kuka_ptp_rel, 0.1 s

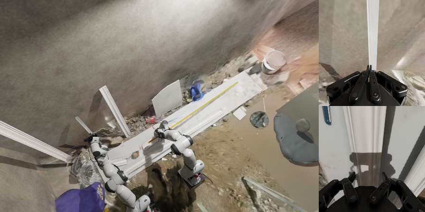R joints -6 28 7 -125 25 149 62, 537 -263 16, -4 27 -96, -100 -9 2, 88. L joints 9 47 -9 -78 -28 183 35, 921 400 277, 85 1 -53, 0 -100 -1, 4. Camera 0 -1 2371, 34 -19 -92, -55 -84 -3

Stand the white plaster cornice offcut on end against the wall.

R: PTP_REL {A1 0.05, A2 0.30, A3 0.06, A4 0.01, A5 0.13, A6 0.31, A7 -0.07}
R: GRIP(88.0)
L: PTP_REL {A1 -0.87, A2 0.40, A3 1.39, A4 0.90, A5 0.07, A6 -1.01, A7 -0.99}
L: GRIP(0.2)
